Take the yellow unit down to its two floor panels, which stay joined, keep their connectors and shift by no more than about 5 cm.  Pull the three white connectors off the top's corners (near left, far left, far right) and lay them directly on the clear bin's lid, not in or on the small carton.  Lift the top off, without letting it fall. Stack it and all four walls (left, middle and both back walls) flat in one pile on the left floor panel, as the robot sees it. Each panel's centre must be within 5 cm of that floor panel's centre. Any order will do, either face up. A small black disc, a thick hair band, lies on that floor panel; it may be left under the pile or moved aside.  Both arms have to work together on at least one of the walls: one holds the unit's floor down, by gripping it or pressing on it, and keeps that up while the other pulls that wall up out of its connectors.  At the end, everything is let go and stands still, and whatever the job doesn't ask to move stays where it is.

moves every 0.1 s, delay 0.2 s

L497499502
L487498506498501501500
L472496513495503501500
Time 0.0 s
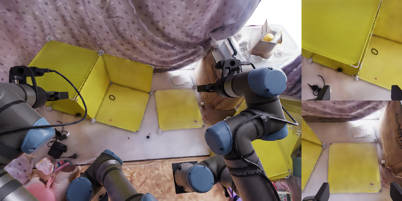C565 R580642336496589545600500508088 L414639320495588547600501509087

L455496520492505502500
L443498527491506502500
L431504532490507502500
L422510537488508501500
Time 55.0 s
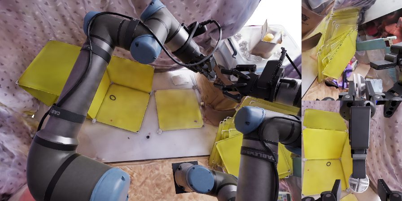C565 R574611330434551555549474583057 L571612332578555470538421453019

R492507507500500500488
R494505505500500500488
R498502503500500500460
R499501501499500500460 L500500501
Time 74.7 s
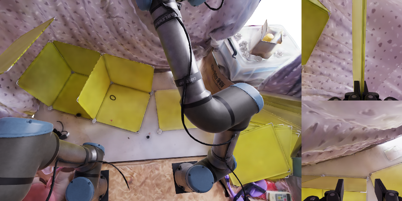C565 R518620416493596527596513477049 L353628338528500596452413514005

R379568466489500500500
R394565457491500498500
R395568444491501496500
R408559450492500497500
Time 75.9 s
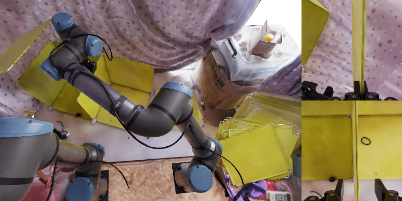C565 R428674375500600500596500473049 L353628338528500596452413514005

R500502501
R500503500
R500503500
hold
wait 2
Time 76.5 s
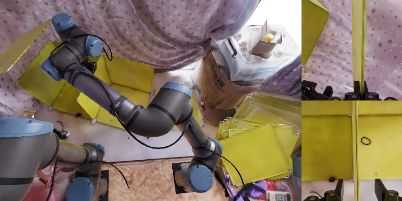C565 R428675375500600500596500473049 L353628338528500596452413514005

R500506501
R500512501
R500517500
R500515500
R500514500500500500490
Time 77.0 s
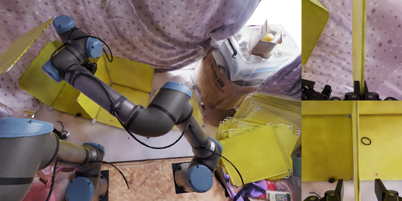C565 R428678375500600500596500473049 L353628338528500596452413514005

R500514500500500500490
R500515500500500500491
R500508500
R500505500501500500489
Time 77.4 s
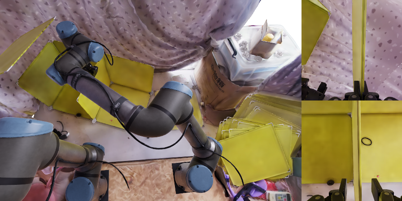C565 R428684375500600499596500473040 L353628338528500596452413514005

R500504500501500500488
R500503500500500500471
R500500500500500500481
R500498500500500500473
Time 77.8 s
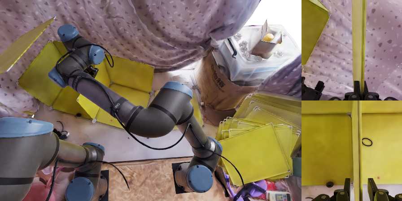C565 R428687375500600500596500473028 L353628338528500596452413514005

R501500501500500500488
R501499500500500500490
R500499500500500500495
R500498500500500500495
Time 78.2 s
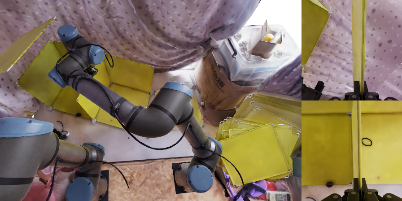C565 R428687375500600500596499473005 L353628338528500596452413514005

R500496501500500500495
R500495501
R500495501
R500494500
R500493500
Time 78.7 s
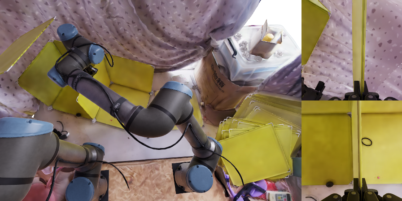C565 R428686375501600500596499473005 L353628338528500596452413514005

R501489500
R500486501
R500478501
R500472501
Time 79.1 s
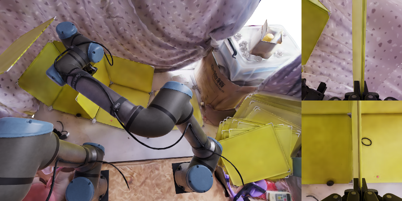C565 R428683375501600500596499473005 L353628338528500596452413514005

R498468488501500504495
R495467477502500507495
R496475476504500513495
R498481487505500518495
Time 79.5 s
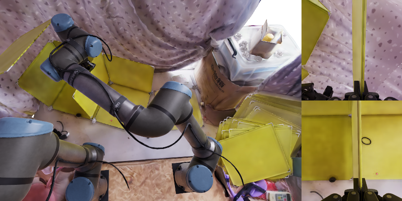C565 R427674373498600500596502473005 L353628338528500596452413514005

R502491494506500521495
R502491496506500522495
R503492496506500521495
R503491496506500521495
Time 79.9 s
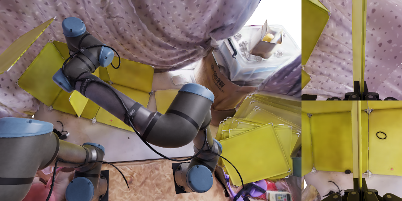C565 R426668368476597507593525474005 L353628338528500596452413514005

R503491496506500521495
R503492496506500521495
R503492497506500521495
R503492497506500521495
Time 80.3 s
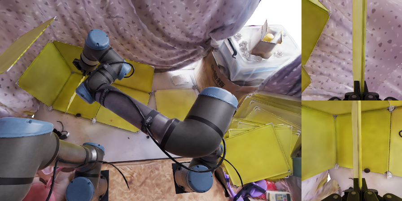C565 R427665366451586514583550477005 L353628338528500596452413514005

R503491496505500521495
R503491496505500521495
R503491496506500521495
R503492496506500522495
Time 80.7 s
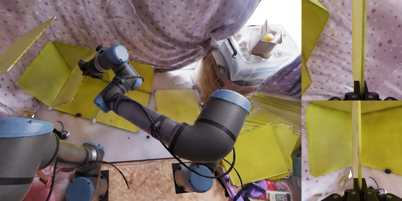C565 R427663364430569519567572482005 L353628338528500596452413514005

R503493496506500521495
R503495497505500519495
R503496498504500515495
R502497499503500511495
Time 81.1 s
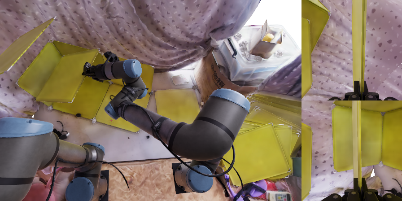C565 R428660363415546524545589488005 L353628338528500596452413514005

R501499499501500506495
hold
hold
hold
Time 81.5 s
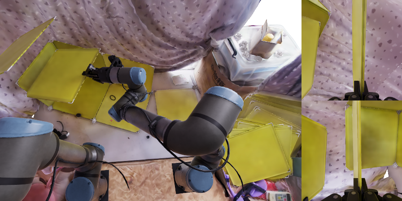C565 R429659362409534525533594491005 L353628338528500596452413514005

hold
R498509503
R491532508
R483564513
R479593514
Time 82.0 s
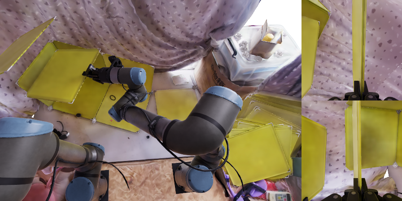C565 R428661363409534525533594491005 L353628338528500596452413514005

R482612511
R488620506
R495613501
R501594497
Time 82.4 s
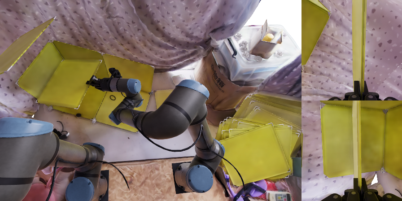C565 R422695367409534525533594491005 L353628338528500596452413514005

R503561495
R502527497
R499505499
hold
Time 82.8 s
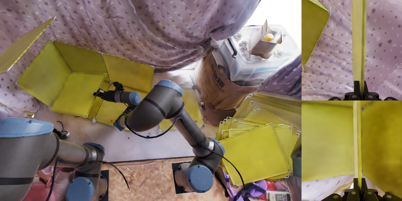C565 R422725366409534525533594491005 L353628338528500596452413514005

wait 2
R498505502501500501495
R497510505501500502495
R497514507501500503495
R498512506
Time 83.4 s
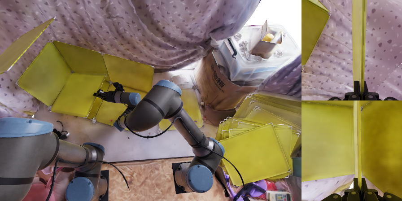C565 R422727367409533525532594491005 L353628338528500596452413514005

R498512505501500503495
R498513506501500503495
R498515507501501504495
R498515507501501503495
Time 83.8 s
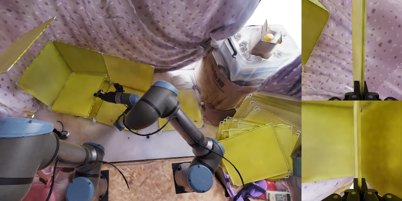C565 R421731369408530525529595492005 L353628338528500596452413514005

R499515506500500501514
R499515505
R500516505499500498500
R500514504500500498493
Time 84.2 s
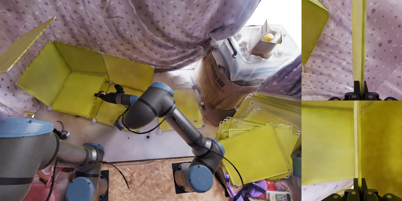C565 R420737371407527526526596493010 L353628338528500596452413514005

R501515503499500494504
R502516501498500491500
R502514500498500492513
R502511499498500492516
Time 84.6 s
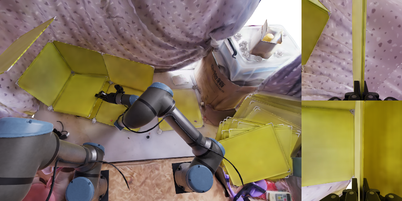C565 R420742372409532526531595492015 L353628338528500596452413514005

R502513499498500491514
R502512499498500491514
R502511499498500491511
R503511499497500490510
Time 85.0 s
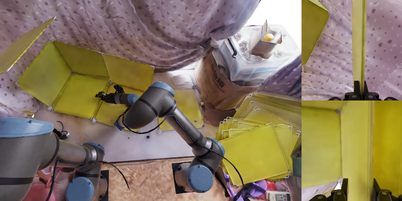C565 R421748372413543525541590488036 L353628338528500596452413514005

R505510498496500488509
R507506498497500487500
R508504498497500487500
R507504498497500487500
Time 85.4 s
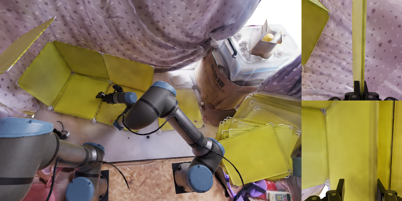C565 R423752371420555522553583485047 L353628338528500596452413514005

R508504498497500488500
R510502497497500488500
R514495496498500491500
R517488495498499493500
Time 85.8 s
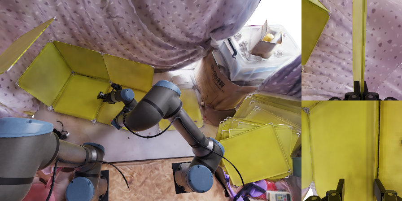C565 R426754371430569520566573481046 L353628338528500596452413514005

R516469495499499496500
R515453497500499497500
R524446493504497496500
R536450490506494494500
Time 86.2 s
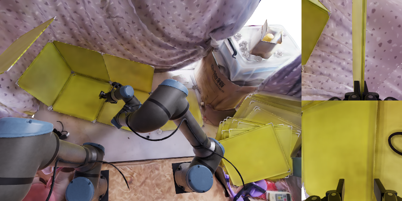C565 R431748369436575518572566480046 L353628338528500596452413514005

R547457486508492492500
R550460486508491491500
R553463485509491490500
R552462485509491490500
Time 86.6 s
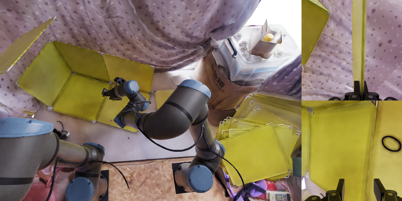C565 R444731365441578519578562490046 L353628338528500596452413514005

R552462485509491490500
R552462485509491490500
R553462485509491490500
R552462484509491490500
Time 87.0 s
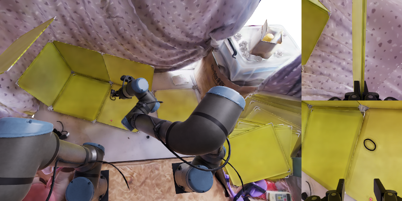C565 R463717359449583521586551506046 L353628338528500596452413514005

R552463484509490490500
R552463485509490490500
R553463485509490490500
R552462485509491490500
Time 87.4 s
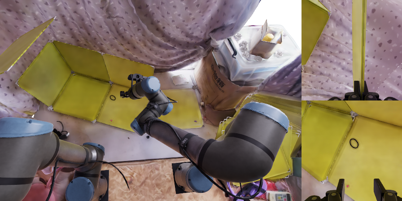C565 R481703353457587525590538522046 L353628338528500596452413514005

R552463484509491491500
R552463485509491491500
R553463484509491490500
R552463485509491490500
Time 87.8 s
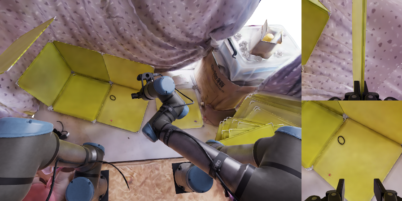C565 R500690347464588530590524536046 L353628338528500596452413514005

R550465485509491490500
R548466486508491491500
R538473488507493493500
R529479492505495495500
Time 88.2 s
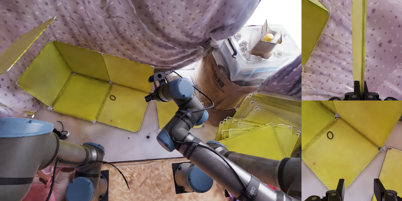C565 R519677342472589536587508548046 L353628338528500596452413514005

R514490496503498497500
R507496498
hold
hold
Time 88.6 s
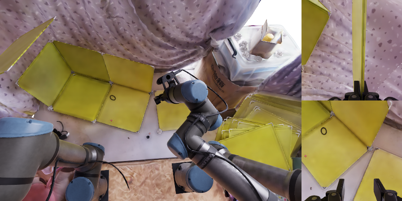C565 R528670339475588540585500553046 L353628338528500596452413514005

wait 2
L505499502499501501495
L519496506499507502495
L540492511499515505495
L561489513498523508495
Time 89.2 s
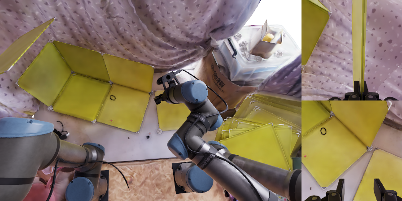C565 R528670339475588540585500553046 L354628338529500596453413515005

L577490512496529511495
L590492507494534514495
L597496499492539517495
L598501489490541521495
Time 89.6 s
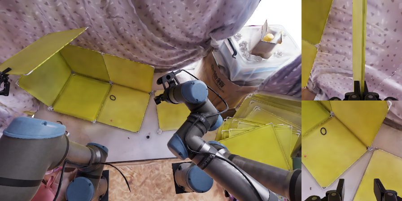C565 R528670339475588540585500553046 L377625343555508583469410530005

L591506479488542525495
L579511472487541529495
L563512467486538532495
L546510467487535536495
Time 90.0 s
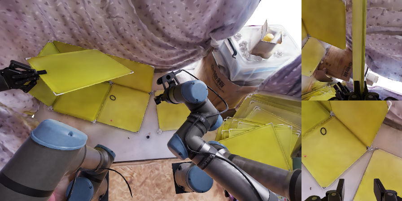C565 R528670339475588540585500553046 L411626338583536543514413547005

L529505471489530539495
L515498478493526540495
L504491485496521539495
L497483491499517537495
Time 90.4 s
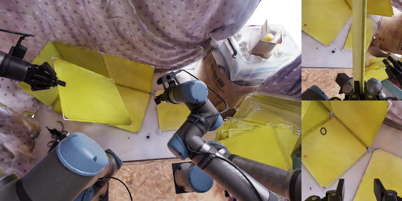C565 R528670339475588540585500553046 L427629326566575500569440540005

L493477497502512535495
L493474501505509530495
L494474504506506525495
L496478504505504518495
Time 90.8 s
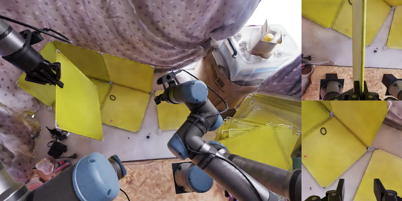C565 R528670339475588540585500553046 L426623323524597490595479524005

L497485503503502511495
L499493501501501504495
L499498501
L500499501
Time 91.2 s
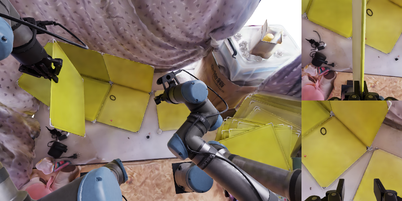C565 R528670339475588540585500553046 L425616324503600495598498518005

hold
hold
hold
hold
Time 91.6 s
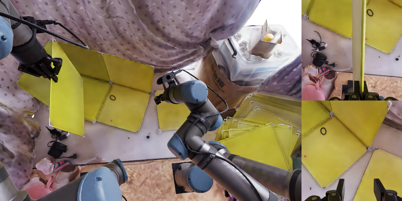C565 R528670339475588540585500553046 L425616325502600495598499518005

L498503502500500501495
L493509508499501503495
L486519517498502505495
L480530526497504507495
L475540534497504510495
L472549540496505513495
L471557545496506515495
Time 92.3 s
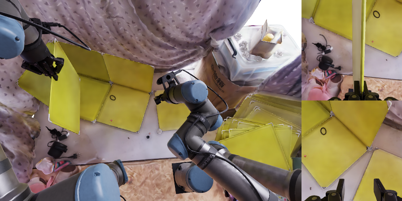C565 R528670339475588540585500553046 L420623331495600493599506515005

L472565548495507516495
L475571550496507518495
L480575549496507519495
L485578546497507521495
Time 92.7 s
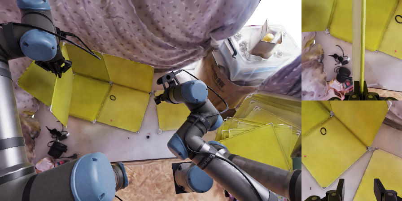C565 R528670339475588540585500553046 L409644348476596489597525507005

L491579541498508521495
L497578535499508522495
L502575528499508522495
L507570520500507522495
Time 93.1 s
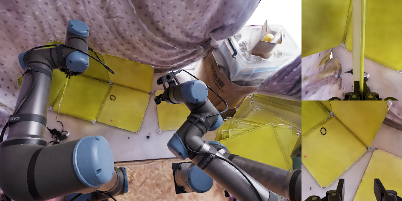C565 R528670339475588540585500553046 L404672365450586490587549497005

L511565512501507521495
L515558504502507520495
L516551498502507519495
L517543492503507518495
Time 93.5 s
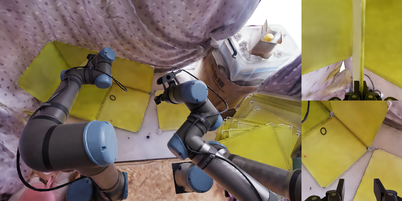C565 R528670339475588540585500553046 L407697372428570496570571490005

L517536488503506517495
L516529485503506515495
L514522485503505512495
L511516486502504510495
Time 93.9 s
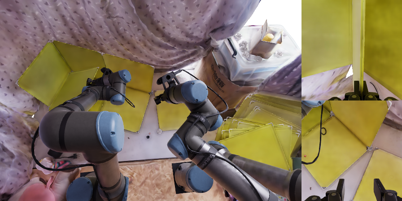C565 R528670339475588540585500553046 L413712369415552505551585488005

L508511489502502507495
L505506493501501505495
L502503496
hold
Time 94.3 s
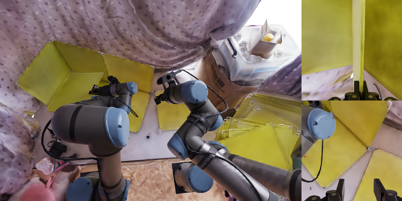C565 R528670339475588540585500553046 L417718365410541511540591489005

hold
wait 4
L500505502500500501495
L500511504501500503495
L501515506501500504495
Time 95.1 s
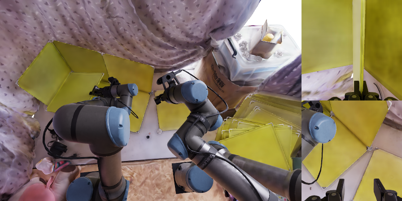C565 R528670339475588540585500553046 L418718364409540511539591489005

L502512506501500503495
L502511506501500503495
L501512507502500503495
L501515507502500504495
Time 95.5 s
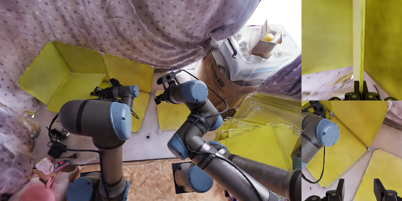C565 R528670339475588540585500553046 L418723366407536511535593490005

L502515507501500503495
L502509505
L501509505501500502495
L501511505501500503495
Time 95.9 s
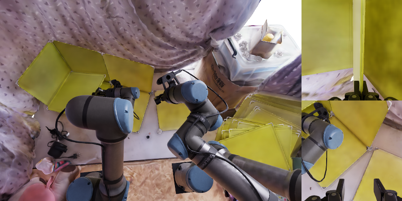C565 R528670339475588540585500553046 L418728368406532512531595491005

L501515507501500504495
L502514507501500504495
L501509505
L502510504501500501514
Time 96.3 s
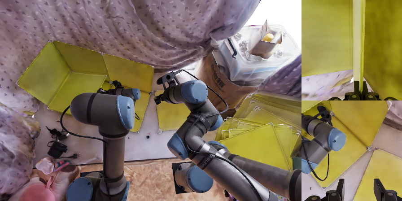C565 R528670339475588540585500553046 L419733370405528512528596492005

L502511504
L502516505500500499500
L502514504500501498493
L502515503499501494504
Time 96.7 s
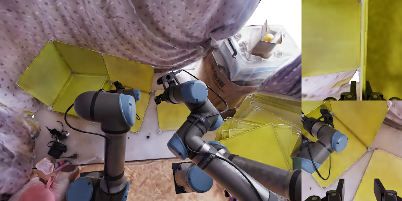C565 R528670339475588540585500553046 L419737371404527512526596493017

L503516501498500491500
L502515500497499491513
L502512500498500491516
L502512501498500491514
